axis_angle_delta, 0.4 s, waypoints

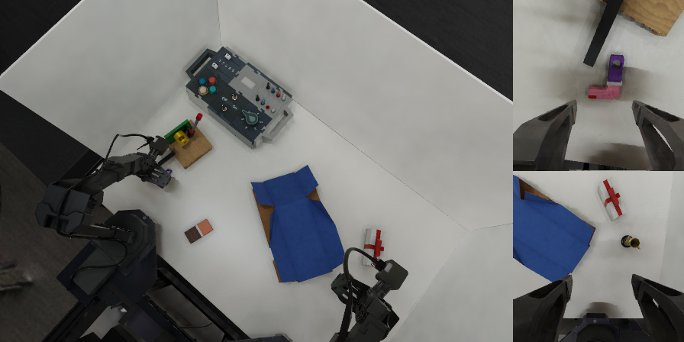R 298 -290 346, 26 0 -97, 2 -100 1, 67. L 185 378 55, 1 0 -100, 19 -98 0, 64. Camera 205 -39 1269, 17 13 -98, 64 -77 1

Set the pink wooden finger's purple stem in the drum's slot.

right position: 0.0 0.0 0.0; rotation: 0.91 0.01 -0.41 0.1
left position: -0.5 -0.2 -4.5; rotation: 0.36 0.73 -0.58 0.5; gripper: 6.7
